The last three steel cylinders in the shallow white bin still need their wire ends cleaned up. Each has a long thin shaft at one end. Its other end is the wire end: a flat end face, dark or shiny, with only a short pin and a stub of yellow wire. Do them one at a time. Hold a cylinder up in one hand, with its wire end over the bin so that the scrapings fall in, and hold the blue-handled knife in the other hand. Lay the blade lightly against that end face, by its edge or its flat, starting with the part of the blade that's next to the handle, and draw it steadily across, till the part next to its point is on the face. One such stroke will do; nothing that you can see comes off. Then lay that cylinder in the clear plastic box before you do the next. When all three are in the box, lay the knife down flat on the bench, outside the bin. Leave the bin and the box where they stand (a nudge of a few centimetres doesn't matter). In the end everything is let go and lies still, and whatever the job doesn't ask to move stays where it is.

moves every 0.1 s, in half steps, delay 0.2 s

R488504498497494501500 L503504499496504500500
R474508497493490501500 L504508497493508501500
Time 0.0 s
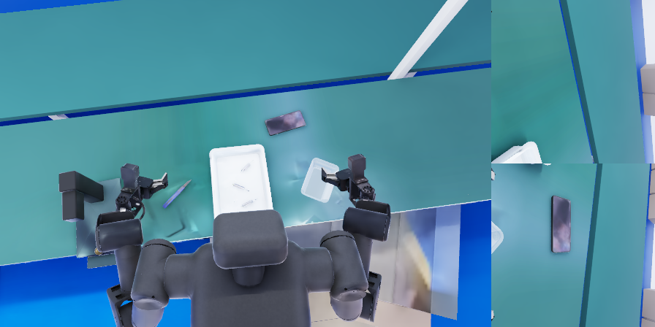C572 R577772339477560577596500529107e578762223 L414771334520557580597498477107e416761216

R451514494486480501490 L507516495487514499488
R431516492484470500490 L511524492481518501488
R452508496489480499492 L504514497487512502491
R452512496488480500490 L506514497488512500490
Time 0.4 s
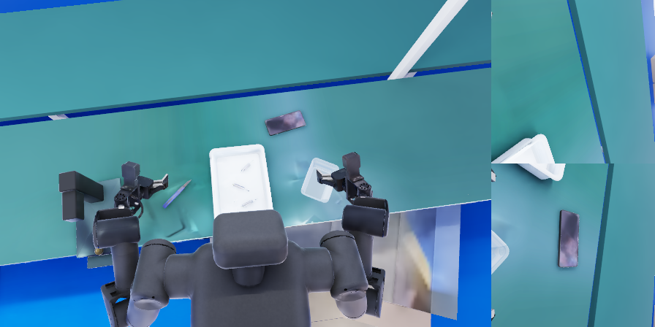C572 R570775338469565569592503538102e582761226 L415774333525563574596496471101e411759218

R438514493484474500492 L511522492482516499492
R452512496487480499494 L505516496486512501494e454478521
R452510496489480499490 L506514497487512502490e453474522
R438516493485474499492 L506522494482516504492
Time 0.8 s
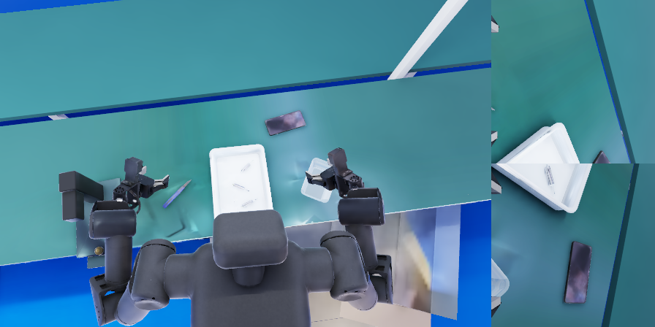C572 R559778336459571557585508552090e590760233 L417777331532570564592493462088e402756222

R452512496488480498494 L503518495485512503494
R454510497488482498491 L505516496486512504491
R439516491483476498492 L511522492482514504492
R452510496489482496494 L507516495486510504494
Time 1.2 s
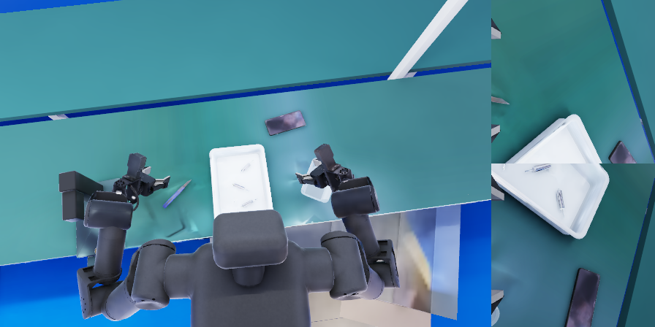C572 R549780335453577544577512562081e595758243 L418780330536577553589490455079e394751227

R457510499489488491491e564444583 L506516497488508505490
R450512500486486488492e554438605 L508520493484510507491
R450510500486486488494e537448603 L508518493485508506494
R440512497487484486491e517454610 L509516496486506508491
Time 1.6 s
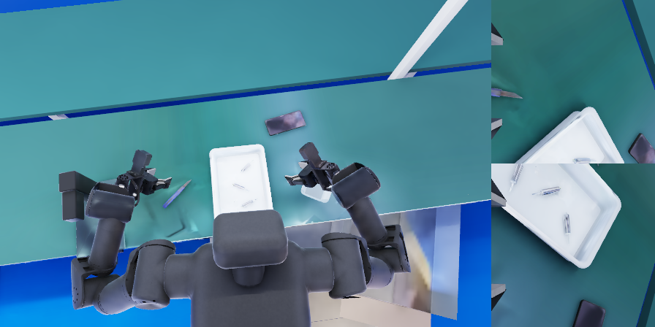C572 R537784332449581529568517571069e602752257 L420785329536584541585488449065e389748234

R436516499488484484492e494464611 L508522493487506511492e479480539
R441516499492486486494 L509518496490508510494e476476535
R441514499494488485490 L503518495489506512490
R432516495494488483492e454486584 L506520494487504516491
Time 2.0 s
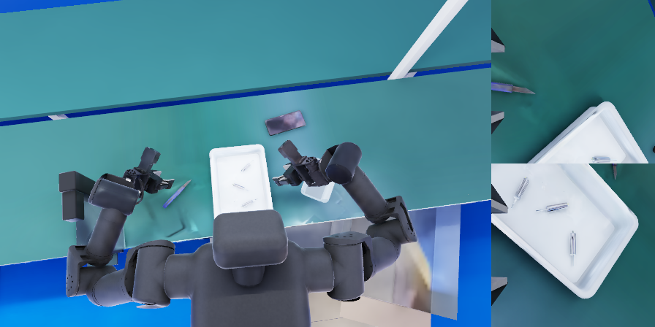C572 R527787331454587518563517575061e604745274 L421788328533589533584489447057e385744240

R434518496494488481494e452480583 L503520495487504516494e466448554
R434518496497490480491 L499518497489504517491
R432520495497490480492 L504520497489504517492
R429522493497488480494 L507520495489504517494
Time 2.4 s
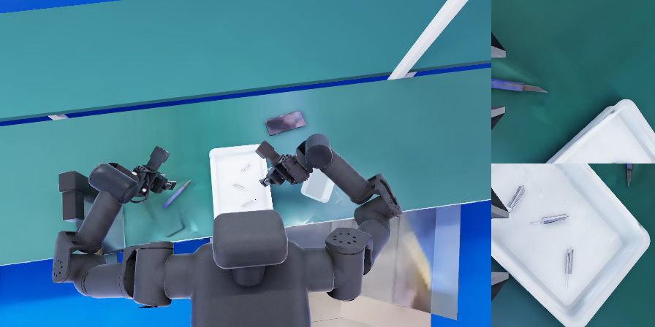C572 R514790329464593512559513579051e595743289 L423792326525594524583493445047e379736249

R458512497499492486500e469460556 L501512498492502510500
R458512497500492484492e465454556 L501518498492504510494
R452518501503490479493 L502528496491506513495e500480541
R434522491500488479495 L503532495488508514500
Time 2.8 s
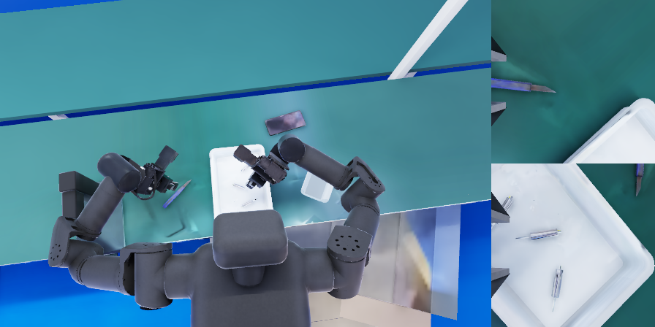C572 R502794328474596508556508583044e583739302 L424795326516597518582497443039e378732258

R453534495497486480500e420468545 L498538499488508514500
R470542500497486480500e434466537 L501542498487508511500
R485540506499488481500 L501540498490506510500
R489528503498490487500 L500528500493504508500
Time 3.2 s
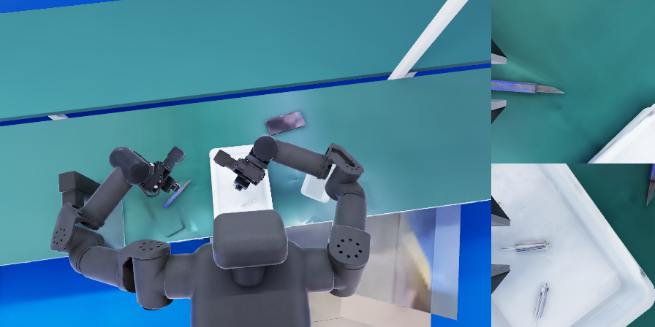C572 R492800326487599504549502587038e569734311 L424802325508599509579499439036e379730265

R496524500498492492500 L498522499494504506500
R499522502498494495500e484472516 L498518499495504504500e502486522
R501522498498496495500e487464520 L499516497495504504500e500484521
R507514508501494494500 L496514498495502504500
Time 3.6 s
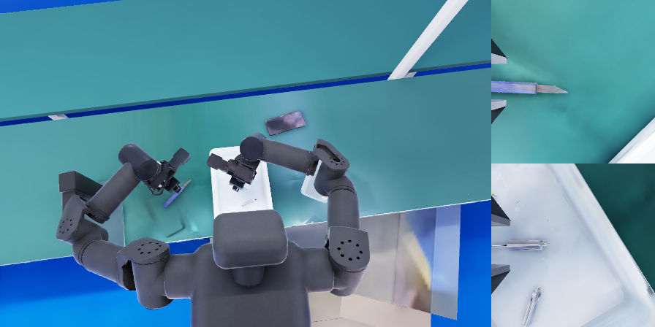C572 R489806326495600502543501590038e560731313 L425808325503600504577500437036e381730270

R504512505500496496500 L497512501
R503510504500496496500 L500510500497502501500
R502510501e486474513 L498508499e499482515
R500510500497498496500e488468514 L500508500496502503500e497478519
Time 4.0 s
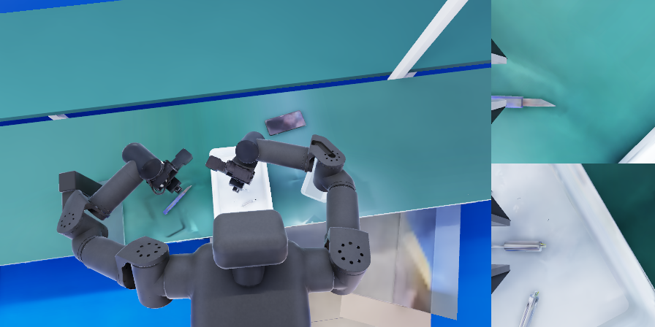C572 R490809326498600501540500591038e558727316 L424811325501600502576500435036e382729273

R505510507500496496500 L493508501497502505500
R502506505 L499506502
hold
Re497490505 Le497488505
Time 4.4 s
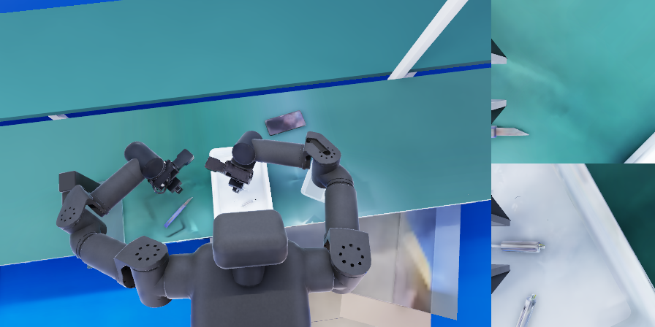C572 R490811326499600500539500592038e556723317 L424812324500600500575500434036e382726276

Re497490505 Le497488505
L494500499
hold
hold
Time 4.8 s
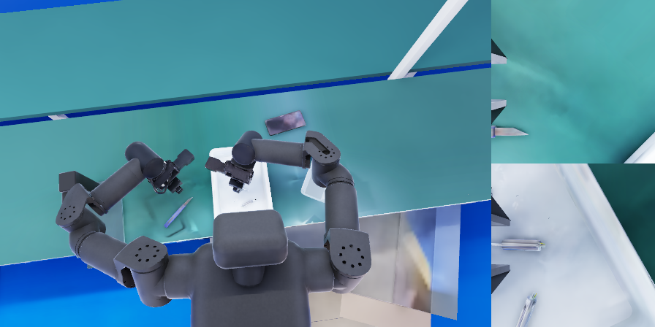C572 R490811327500600500538500592038e555723318 L425812325500600500575500434036e382725276

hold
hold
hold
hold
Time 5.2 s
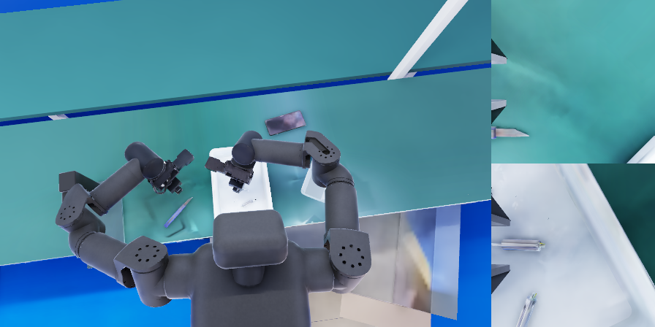C572 R490811327500600500538500592038e555722318 L424812324500600500575500434036e382725276

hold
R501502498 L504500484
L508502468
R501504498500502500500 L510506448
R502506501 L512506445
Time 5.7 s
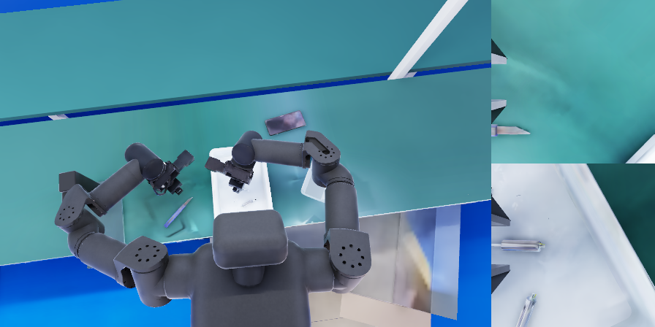C572 R490811326500600500538500592038e555722318 L425812323500600500575500434036e381725275

R504506500e498488504 L510504448e483482481
R504506500501502498500e497486505 L508504461e486480488
R505502503 L503502470
L505502475
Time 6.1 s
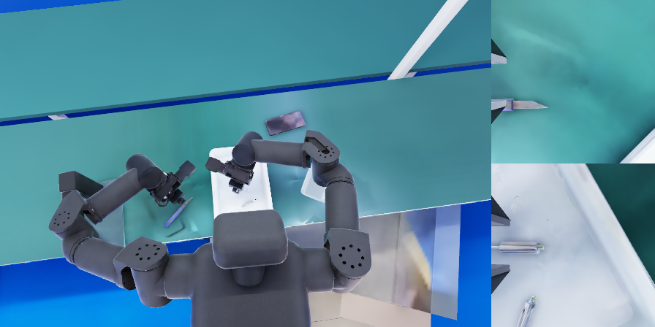C572 R490812326499600500539500592038e555722318 L427813313500600500576500434036e378723271

R501502503500502500500 L505502478
R499502502 L503504481
L504502484
R501502498 L501502485
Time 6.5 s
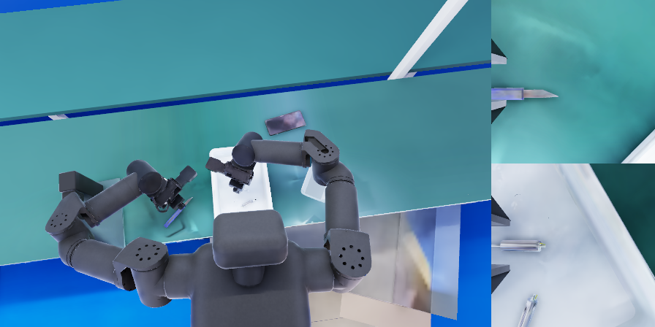C572 R490812326500600500540500592038e555721318 L428813308500600500575500434036e377722269

L502502488
L502502488
L502502488e496488500
L501502489e496488503
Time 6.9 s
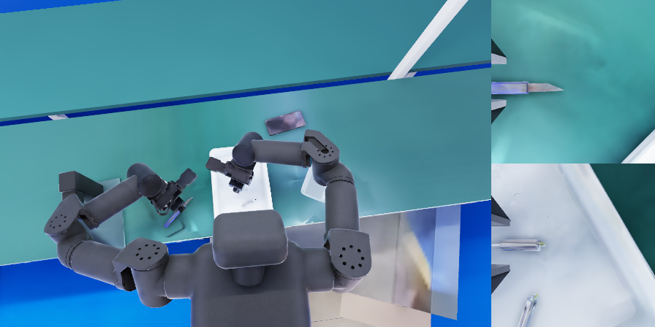C572 R490812326500600501540499592038e555721318 L428814306500600500575500434036e376722268

hold
hold
hold
hold
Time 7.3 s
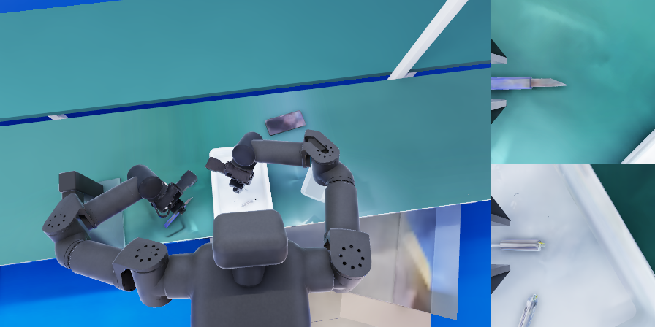C572 R490813326500600500540500591038e555721318 L428814304500600500575500434036e376720268

R500504500 L500504500
R499510502 L501508498500498500500
R499512502 L502512496
R497510501 L502512496500496500500
R498510499 L501512498
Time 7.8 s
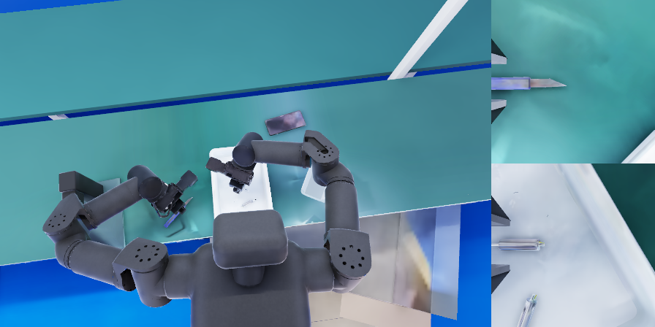C572 R490814327500600501540499591038e555722318 L429815305500600500576500435036e376721268

R500512500 L499512497
R500512500 L501512498
R500510500 L501512498
R498510499 L501512498
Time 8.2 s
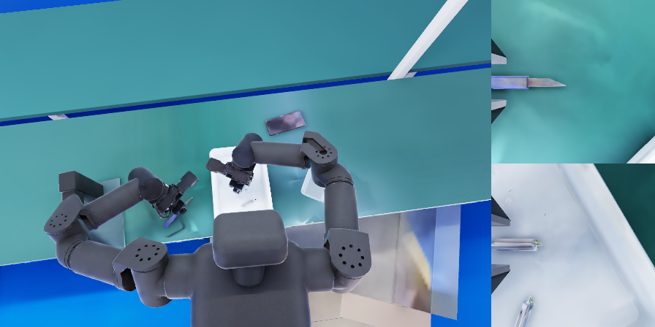C572 R490816327500600501540499591038e555722318 L429817304500600501577501436036e376721267

R500510500 L500512500
R498512499 L500512500
R500510500 L500512500
R500510500 L499512497
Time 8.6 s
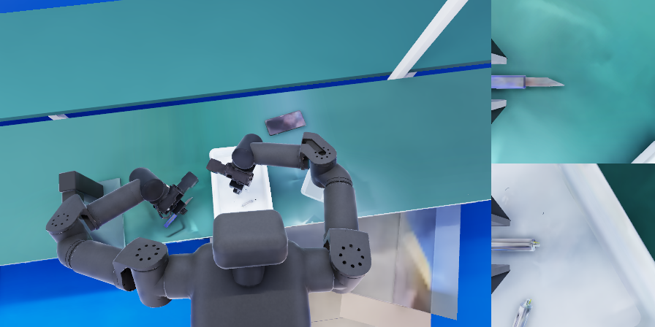C572 R490818327500600501540499591038e554723317 L429819304500600501577500436036e376722268

R500510500 L501512498
R498510499 L501512498
R498512499 L501512498
R500512500 L499514497
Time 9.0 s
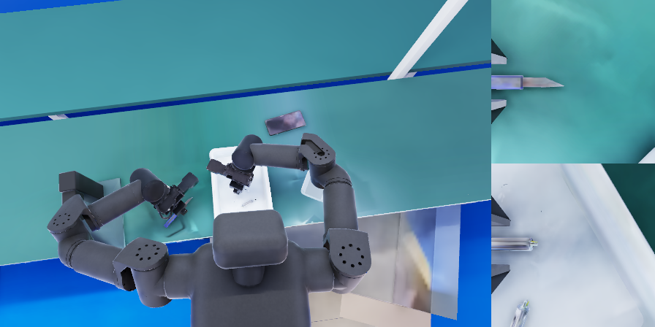C572 R490820327500600501540499591038e554724317 L429821304500600501577500436036e377723268

R500510500 L499512497
R500510500 L501512498
R500510500 L500512500
R500510500 L501512498
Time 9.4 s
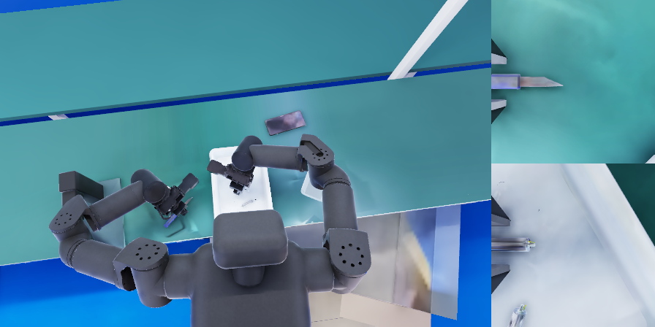C572 R490822327500600501540500591038e553725317 L429823304500600501577500436036e377724268

R498510499 L501512498
R498512499 L501514498
R500512500 L500512500
R500500500 L500500500
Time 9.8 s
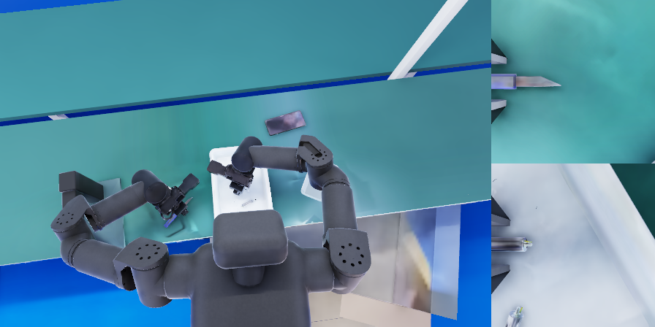C572 R490823327500600501540499591038e553726316 L429825304500600501577500436036e378725268

hold
R500498500 L500498500
hold
hold
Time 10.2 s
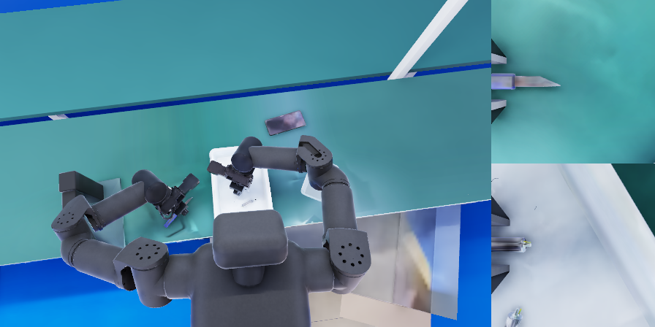C572 R490824327500600500540500591038e553726316 L429825304500600500577500436036e378725268

hold
R500502500 L498500499
R500506500
R500508500
R500500500
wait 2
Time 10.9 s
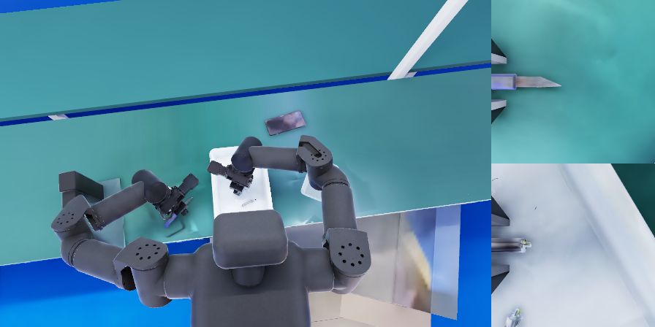C572 R490824327500600500540500591038e553726316 L429825304500600500577500436036e378725268

hold
R500498500500500500488 L500498500500500500490
R500496500500500500488 L500498500500500500490
R501498503500500500466 L500498500500500500467
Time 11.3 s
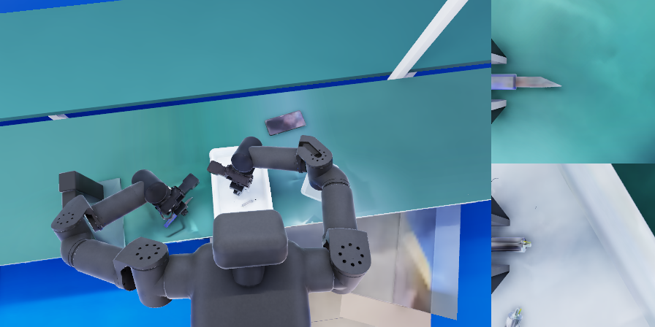C572 R490824326500600500540500591036e553726316 L429825304500600500577500436034e378725268

R501500503500500500471 L500500500500500500472
R503500504500500500482 L500500500500500500484
R502500501500500500488 L499500502500500500485
R502500501500500500488 L500500500500500500485
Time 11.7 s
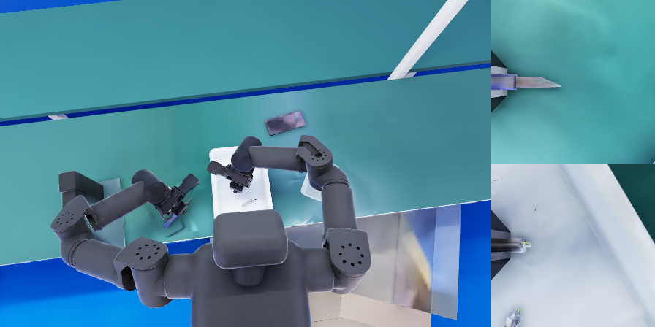C572 R490823326500600500540500592013e553726316 L429824304500600500577500436015e378725268

R502500501500500500488 L500500500500500500485
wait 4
R500484500503498504490 L500484500497496496490
R500468500504496509490 L500468500494494494490
R495434502507492520490 L500436504492490489490
R491410504511488526490 L503414504491486484490
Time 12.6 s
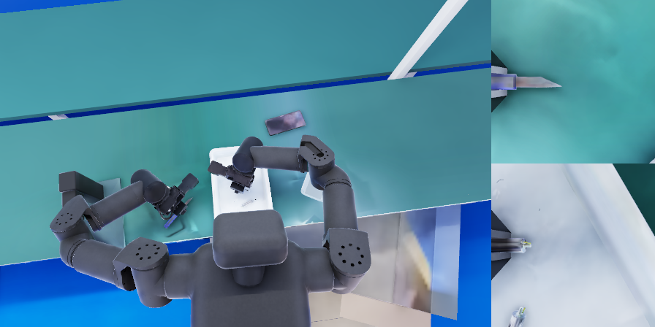C572 R491822326499600501539500592013e556725317 L429823304502600498578498437015e377723268

R496412507511488526490 L505408512489484483490
R501426507509488525490e576486490 L511412513488484480490
R510450508508488523490e571496482 L531432522490484481490
R511468506505490521490 L546452528490482481490
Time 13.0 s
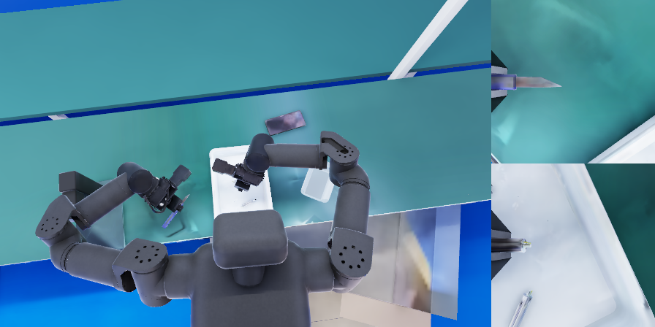C572 R491807327482598507532499595013e570720317 L430806303514598490582483446015e374717266

R507482499503494515490 L545470522493488484490
R507484504504496514490 L545480527494488485490
R507484504503494515490 L558482527494486483490
R513484505503494515490 L568484530492486482490
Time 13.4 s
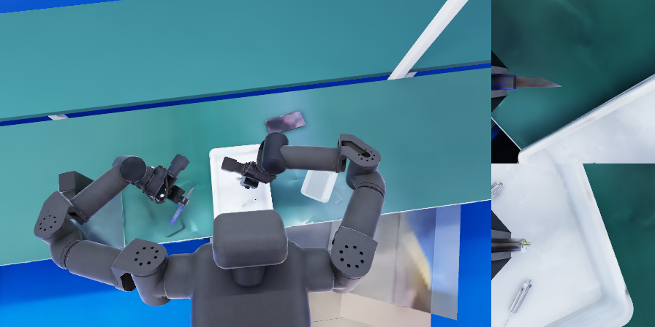C572 R494802329470595509526499596013e582719314 L439797307528595485584469457015e375716269

R508490502501496510490 L539492517494492490490
R508490502502496508490 L540492518495492488490
R507486504502494513490 L554486523493488484490
R512486507501494514490 L570482527493486480490
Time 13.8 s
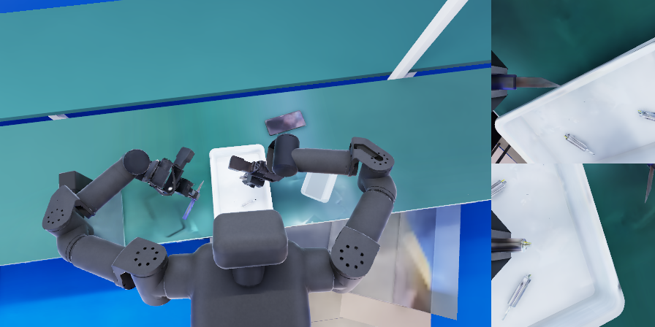C572 R496800330462592509523499597013e589717311 L449794312539591484584458465015e377718274

R507490504502496508490 L539492517497492489490
R508490502502496508490 L540492515495492488490
R509486505502494513490 L556486522494486483490
R516486509501494514490 L571482525494486478490
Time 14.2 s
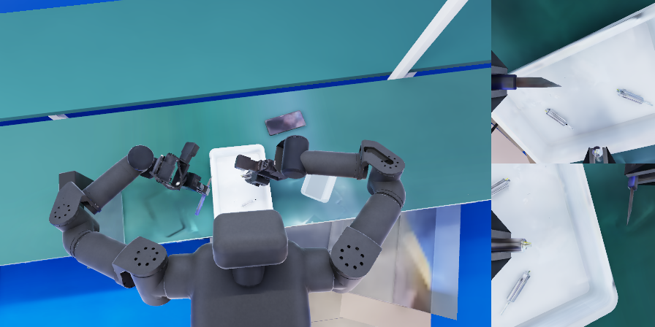C572 R498798330454588509519500598013e596716307 L460791316550585484581447474015e380721277

R511486504502494513490 L568484526495486479490
R510488503503496511490 L569484529495486479490
R507490504501496510490 L566484525494486481490
R505494503501498507490 L541490516495492488490
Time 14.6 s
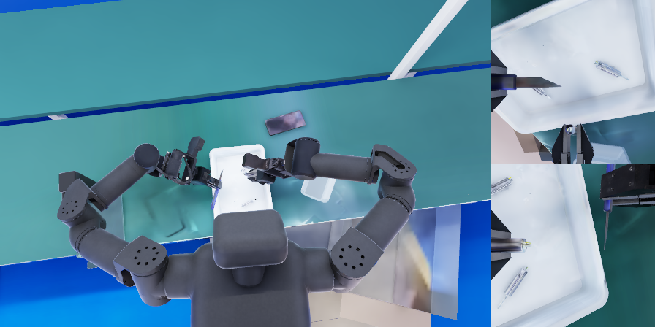C572 R501796332447584509515500599013e602714303 L473788321562577486575436483015e383724280

L535496510499494490490
R497498496 L537498511499492490490e513526501
R495498497 L539498508499494490490e516526500
R495498497 L533498507498496492490
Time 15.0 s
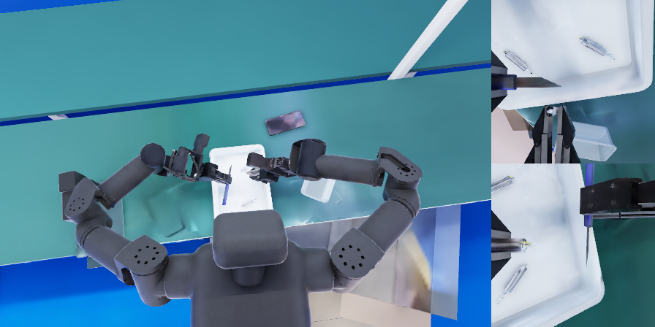C572 R503795333444582509514499599013e604714301 L482786325570571489570430490015e386727281

R496498498 L524498506498496495490
L514498503
L512502500
L513504498
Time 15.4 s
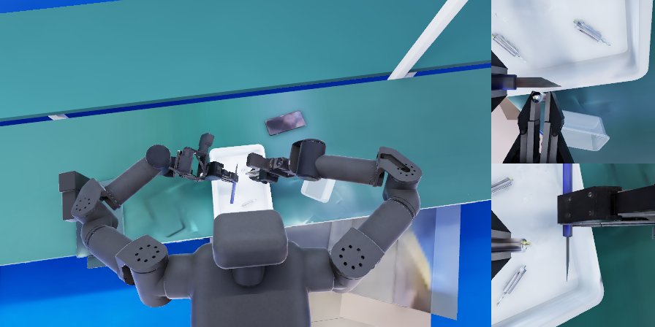C572 R502795332443582508514499599013e604714301 L487786326573568490567426492015e388731282

L513506498
L511508497
L511508497
L510508499
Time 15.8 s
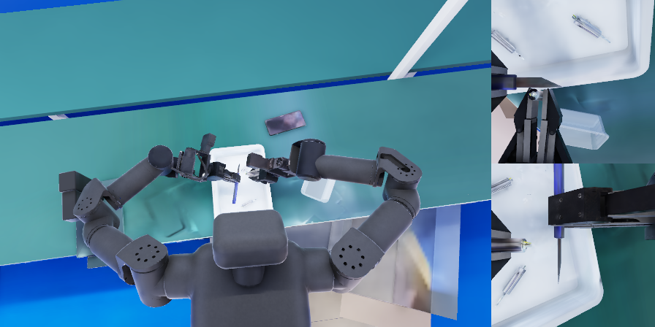C572 R502795332443582508514500599013e604714301 L489787326573567491567426492015e389732282

L510508499
L505506498
hold
hold
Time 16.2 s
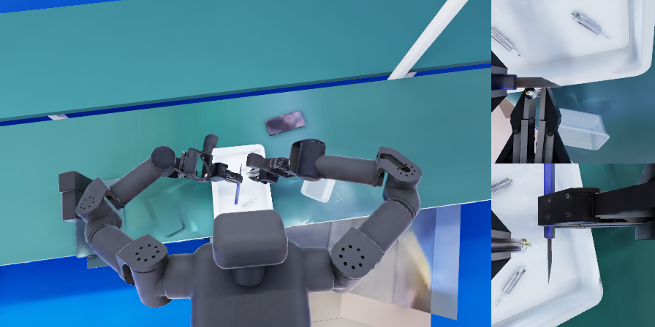C572 R502794332443582508514499599013e604714301 L491788326574567491567426492015e390733283

hold
L505502498
L508504498
L506502497
L508502498
L510504499
